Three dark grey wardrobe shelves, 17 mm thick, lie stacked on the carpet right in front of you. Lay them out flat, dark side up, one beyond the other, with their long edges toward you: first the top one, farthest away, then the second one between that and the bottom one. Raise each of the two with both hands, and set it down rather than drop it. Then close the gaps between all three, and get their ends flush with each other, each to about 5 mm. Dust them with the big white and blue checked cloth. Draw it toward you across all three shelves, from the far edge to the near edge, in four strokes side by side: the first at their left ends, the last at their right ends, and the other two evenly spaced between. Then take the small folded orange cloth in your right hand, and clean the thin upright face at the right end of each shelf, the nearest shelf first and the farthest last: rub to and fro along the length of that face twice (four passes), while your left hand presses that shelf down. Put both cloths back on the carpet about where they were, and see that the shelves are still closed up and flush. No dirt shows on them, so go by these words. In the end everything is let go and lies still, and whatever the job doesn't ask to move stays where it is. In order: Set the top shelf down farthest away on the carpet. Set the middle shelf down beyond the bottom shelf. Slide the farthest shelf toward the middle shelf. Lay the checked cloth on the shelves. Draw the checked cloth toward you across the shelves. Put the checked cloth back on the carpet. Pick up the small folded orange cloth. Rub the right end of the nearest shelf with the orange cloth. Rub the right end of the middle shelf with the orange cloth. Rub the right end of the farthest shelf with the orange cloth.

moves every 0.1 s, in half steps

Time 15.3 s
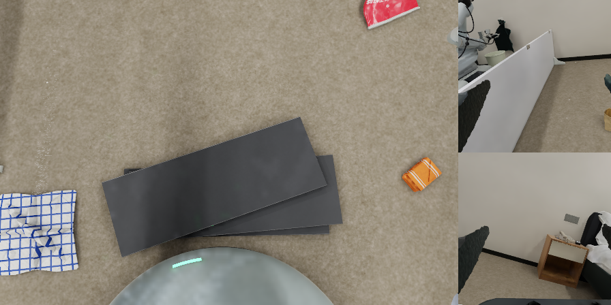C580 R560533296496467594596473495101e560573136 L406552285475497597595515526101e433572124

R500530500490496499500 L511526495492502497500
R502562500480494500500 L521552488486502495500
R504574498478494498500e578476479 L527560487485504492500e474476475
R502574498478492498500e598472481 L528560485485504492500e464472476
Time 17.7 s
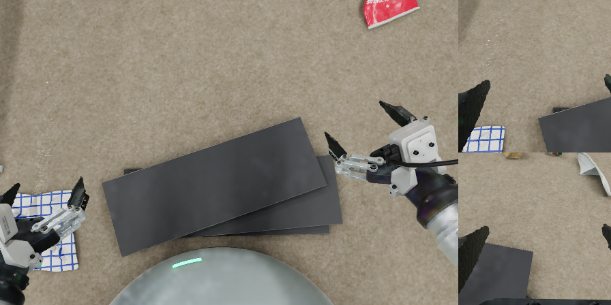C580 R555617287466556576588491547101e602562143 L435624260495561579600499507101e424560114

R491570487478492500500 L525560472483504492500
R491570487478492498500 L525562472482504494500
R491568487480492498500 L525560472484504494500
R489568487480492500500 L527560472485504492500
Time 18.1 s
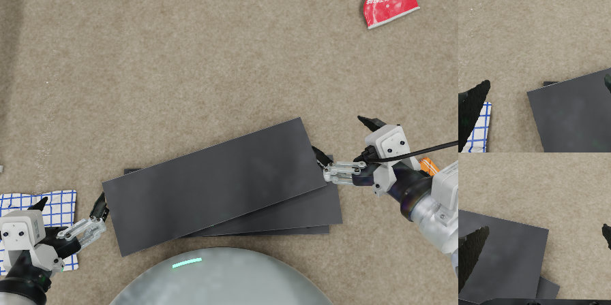C580 R553631283462567564585498553101e605563149 L440636254500570571600495505101e424561115

R491572485478492500500 L525560470485504492500e483504512
R491570485478492498500 L525558470485504492500e477504514
R491566487478494498500 L521558472484504494500
R491560487480494500500 L521554474486502495500
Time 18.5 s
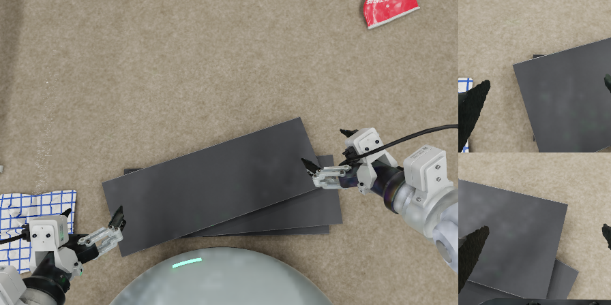C580 R551645280460576551582506557101e607566157 L445647249506577564599490503101e421562117

R493552489484494500500e518502542 L520546478488502495500
R497544492488494499500e520498538 L518538482490502497500e478504516
R500526496492496497500 L511522491e470498515
R498520496494498499500 L507516493496502500500
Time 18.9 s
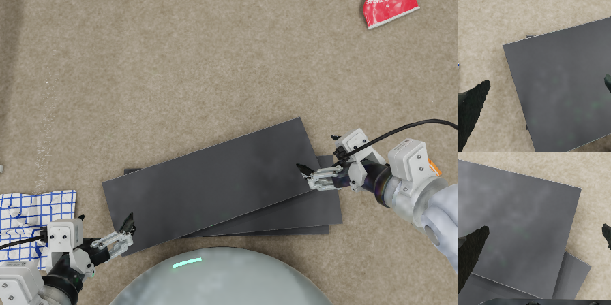C580 R550652278459580544580510559101e609566163 L448653246507580559599489503101e419563120

R496520496494498499500 L509518491494502497500
R496522496492498499500 L507518491
R496518498494498499500e514494523 L507516493496502498500e475498514
R498516498496498500500e518492522 L507514493e470496515
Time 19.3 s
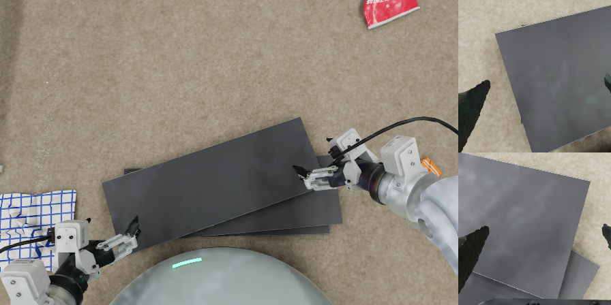C580 R549656278458581540580513559101e610566166 L449656244510582557599487502101e416563121

R500516496496498500500 L502512496498502500500
R500514498496498500500 L509514493496500498500
R498514498496498500500 L505512494
R500508498 L505508494e481498512
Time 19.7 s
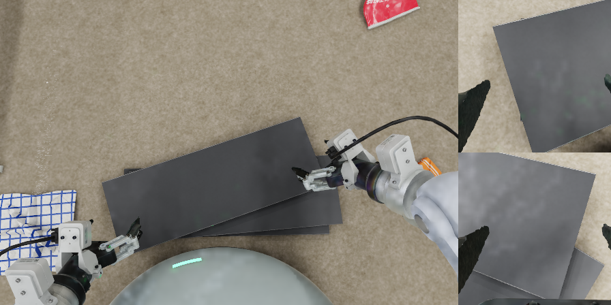C580 R549659277458583537579514560101e611566169 L450659243510583555599486503101e415563123

Re509494509 L504502498e479496512
Re509494509
hold
hold
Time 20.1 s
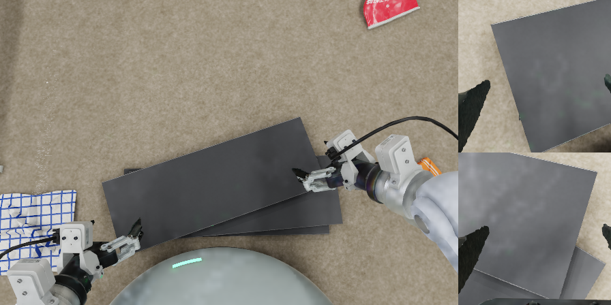C580 R549659277458583536579514560101e612565170 L450659242510583555599486502101e412563124

hold
R502518498 L502518496
R503538494 L505536492
R503550488 L508548485
R503546488 L507546487e497508514
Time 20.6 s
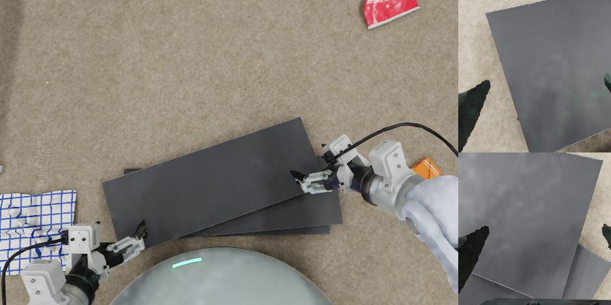C580 R550665276458583537579514560101e611566170 L451665241510582556599486502101e413564125

R503528492e507498513 L505530490e491504513
R503524494e509496515 L501526492
R504526496500496500500 L503526494
R505526494 L505526492
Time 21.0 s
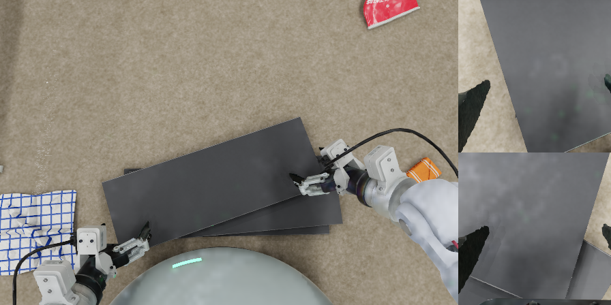C580 R550671275457583537578514561101e611566172 L452671240510583555599486502101e412565126

R503522494 L505520494
R498518496 L502518498
R496510498 L502512498
R498510498 L502510498
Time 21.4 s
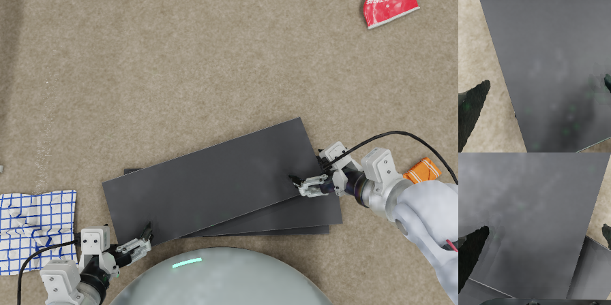C580 R551673275457583536578514561101e610567173 L452674239510583555599486503101e413565127

R498512500 L504512500
R496512498 L502510500
R496510498 L502510500
R498510498e505498511 L502510500
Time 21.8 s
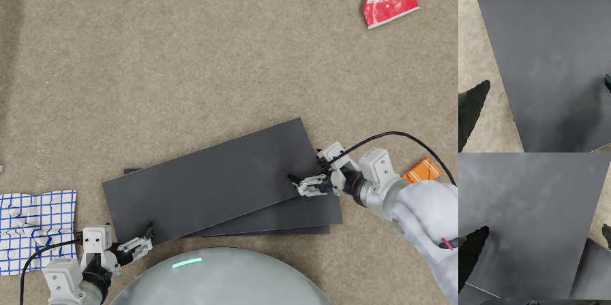C580 R550675275457582537578514561101e610568174 L452675240510582556599486502101e414566128

R498508496e507496509 L502510496
R505508494 L501508492
R505508492 L501508490
R505508492 L501508490
R505508492 L501508490
R505508492 L501508492
R505508492 L501508492
R505508492 L499508490
R505508492 L499508490
R505508492 L499508490
R505508492 L499508490
R505508492 L499508490
R505508492 L499508490
R501506492 L505506492
R495502489 L509504493
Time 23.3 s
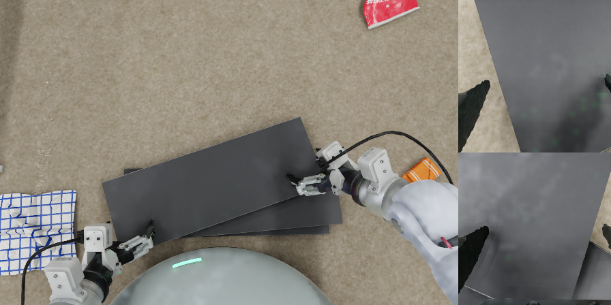C580 R550675275457582537578514561101e610567175 L453675241510582556599486503102e414567128

R491500489 L513502495496500498500
R487498487496500502500 L515498495
R487498491 L512496497
R487496493 L512496501
